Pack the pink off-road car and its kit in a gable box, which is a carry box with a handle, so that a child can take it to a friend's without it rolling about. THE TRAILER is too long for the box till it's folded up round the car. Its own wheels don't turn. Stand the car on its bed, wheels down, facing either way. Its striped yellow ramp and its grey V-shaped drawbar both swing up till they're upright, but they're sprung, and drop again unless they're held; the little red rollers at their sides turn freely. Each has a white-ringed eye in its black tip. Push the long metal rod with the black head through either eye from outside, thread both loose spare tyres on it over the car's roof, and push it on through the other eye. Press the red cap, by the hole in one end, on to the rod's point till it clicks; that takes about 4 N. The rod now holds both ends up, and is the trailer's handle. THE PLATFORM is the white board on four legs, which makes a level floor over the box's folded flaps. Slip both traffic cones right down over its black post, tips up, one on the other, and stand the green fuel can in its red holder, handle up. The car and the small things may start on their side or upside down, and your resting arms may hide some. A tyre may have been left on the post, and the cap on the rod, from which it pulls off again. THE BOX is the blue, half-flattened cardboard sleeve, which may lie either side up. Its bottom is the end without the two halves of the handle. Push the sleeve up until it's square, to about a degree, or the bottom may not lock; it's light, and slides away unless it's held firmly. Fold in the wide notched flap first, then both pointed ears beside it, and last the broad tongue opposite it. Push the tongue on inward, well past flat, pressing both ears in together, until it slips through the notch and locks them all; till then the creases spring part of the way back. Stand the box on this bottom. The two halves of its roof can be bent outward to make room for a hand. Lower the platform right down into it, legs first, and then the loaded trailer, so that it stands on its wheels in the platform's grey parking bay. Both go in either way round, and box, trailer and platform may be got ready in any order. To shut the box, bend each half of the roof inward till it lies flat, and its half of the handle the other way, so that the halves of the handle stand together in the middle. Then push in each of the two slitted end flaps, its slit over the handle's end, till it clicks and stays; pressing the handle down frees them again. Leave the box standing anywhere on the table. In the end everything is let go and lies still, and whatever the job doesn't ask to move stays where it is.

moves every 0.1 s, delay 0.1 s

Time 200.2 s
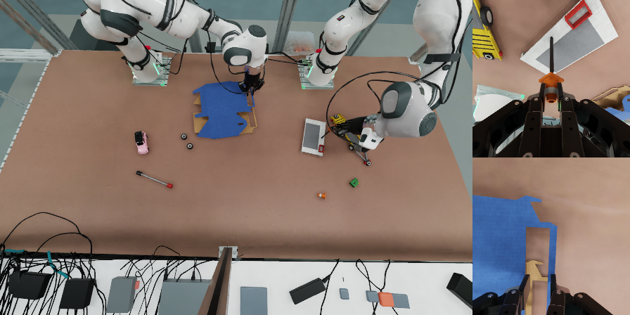C572 R520716414499600500599501517029e412598414 L618697353475587542415500448020e636570424

hold
R501493500
R500486500
R500481500
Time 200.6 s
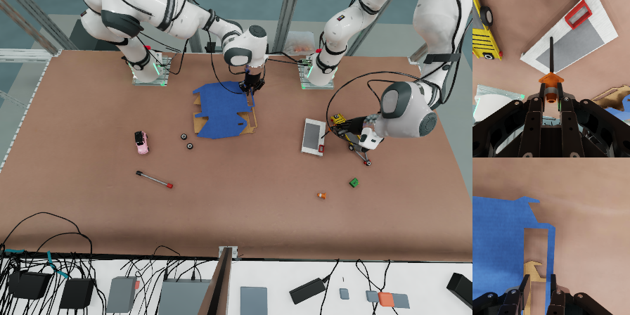C572 R521716414499600500599501516029e412598414 L618697353475587542414500448020e636570424

R497482500
R495481500
R492481500
R491481499499498502500
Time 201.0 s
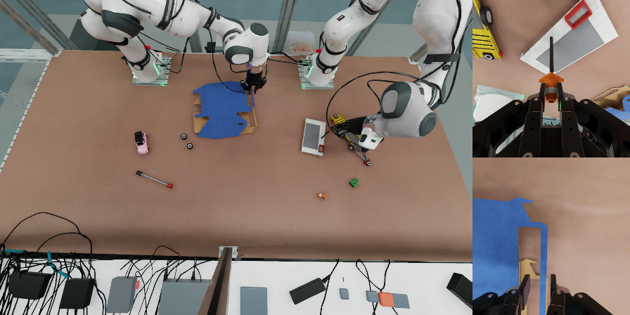C572 R523714414500600501599500515029e412598414 L618697353475587542414500448020e636570424

R490480499499498502500
R490480498499498502500
R489480498499498502500
R489482498499498502500
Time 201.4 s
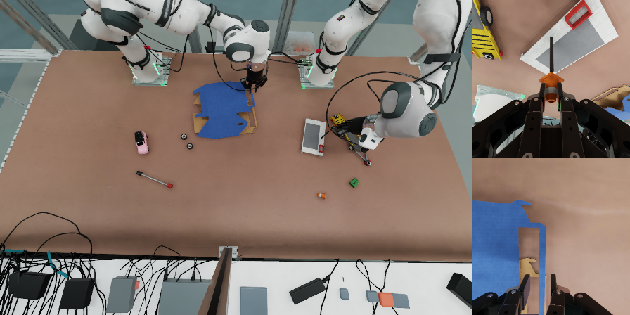C572 R523711415500600501599500515029e412597415 L618697353475587542414500448020e636570424

R488486498499498502500
R488488498499498502500
R488490497499498502500
R488491497499498502500
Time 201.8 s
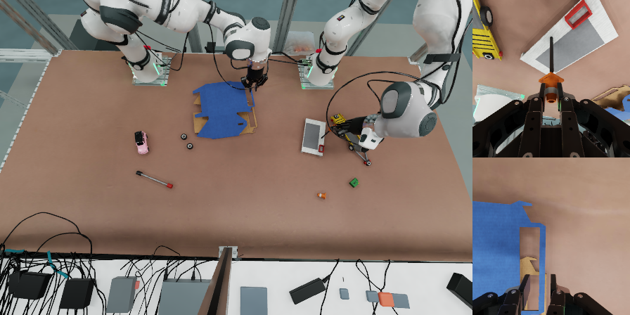C572 R523709415500600501599500515029e411596416 L618697353475587542414500448020e636570424

R489491497499498502500
R490491498
R492494499
R493498501
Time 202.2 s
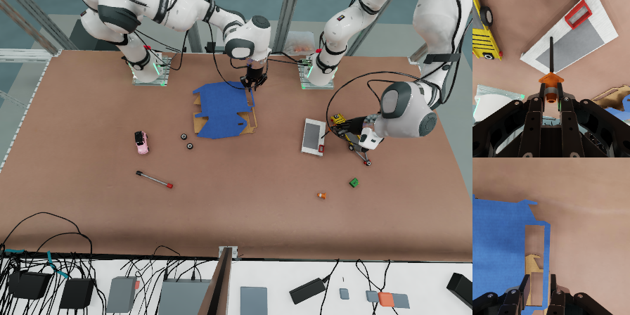C572 R522707414499600501599501516029e410595416 L618697353475587542414500448020e636570424

R495501502
R497502502
hold
hold
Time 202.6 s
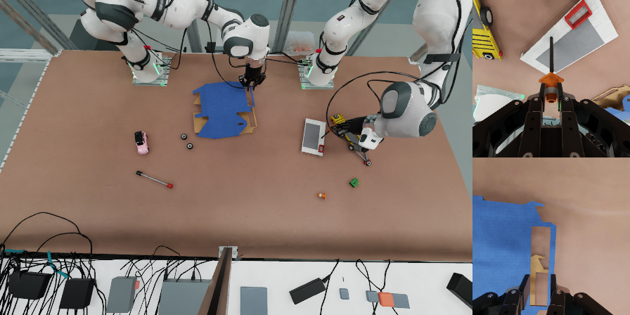C572 R520707414497600500599503517029e409594416 L618697353475587542414500448020e636570424

R503500499
R503500499
R503500499
R503500500
R503500500
R503500500
R502500500
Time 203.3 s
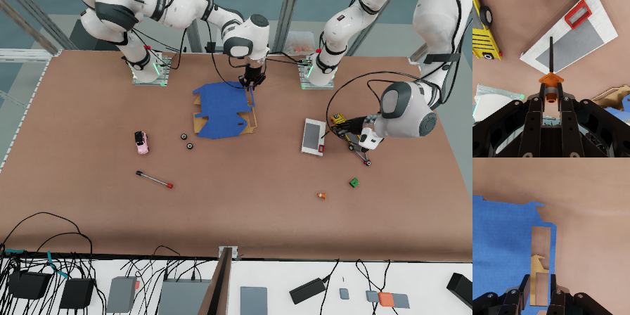C572 R520707414498600500599502517029e409594416 L618697353475587542415500448020e636570424

hold
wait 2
R508501495498508497500
R516501490496516495500
R521501486495522493500
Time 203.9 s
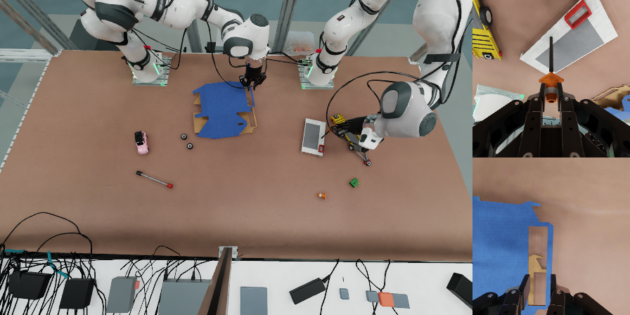C572 R521706414499600500599501515029e409594416 L618697353474587542415500448020e636570424

R524502483493524493500
R527501481492525493500
R529501480492526492500
R530500479492526492500
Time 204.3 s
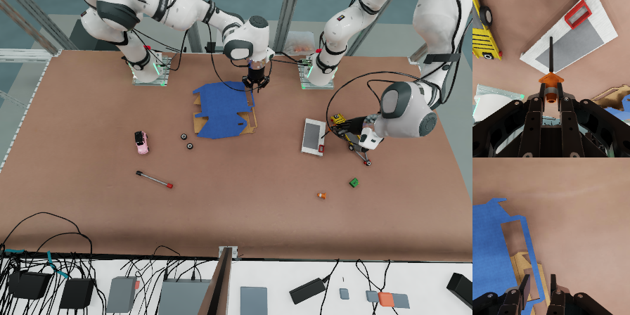C572 R527707411507600498599493488029e411594417 L618697353474587542415500448020e636570424

R530501478492525491500
R530502478492525491500
R530503479493525490500
R530504480494525490500
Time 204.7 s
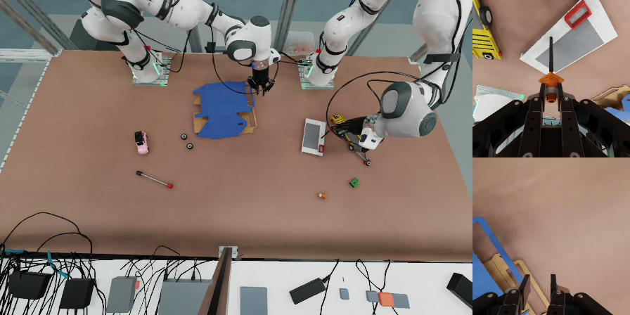C572 R535706406514599491591483462029e414595420 L618697353474587542415500448020e636570424

R531505480495525489500
R532506480496524489500
R533507480496524488500
R534509481497524488500
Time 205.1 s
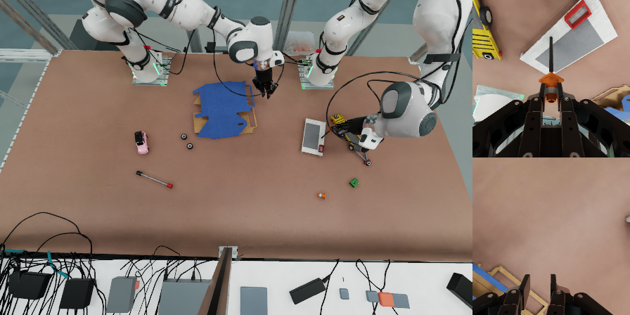C572 R541705401522596484575473440029e417596422 L618697353474587542415500448020e636570424

R535511482497524488500
R535511482498523487500
R536511482498523487500
R536511482499523486500
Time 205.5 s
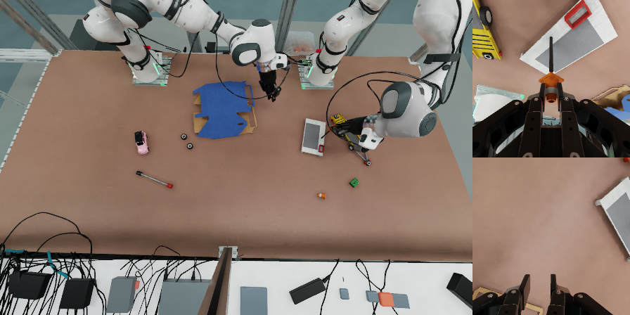C572 R548705396529593478553465423029e420599424 L618697353474587542415500448020e636570424

R536511482499523486500
R536511482500522485500
R536511482500522485500
R536511482500521485500
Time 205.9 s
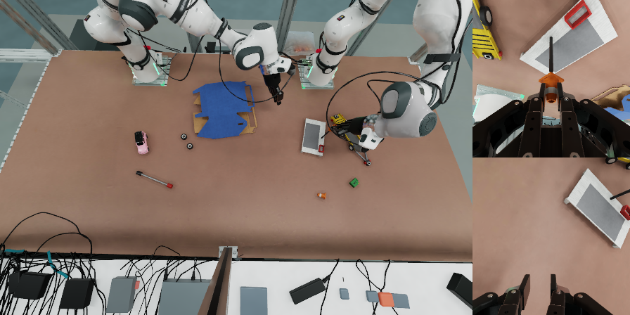C572 R556705391536589472527461412029e424602425 L618697353474587542415500448020e636570424

R536511482500521484500
R536511483501521484500
R536511484501521484500
R536511484501520483500
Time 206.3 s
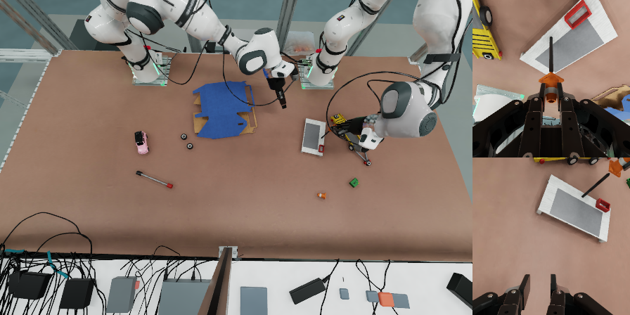C572 R563705386542584467499464407029e428607427 L618697353474587542415500448020e636570424

R537511484501519483500
R537511484502519482500
R537511484502519482500
R537511485502518482500
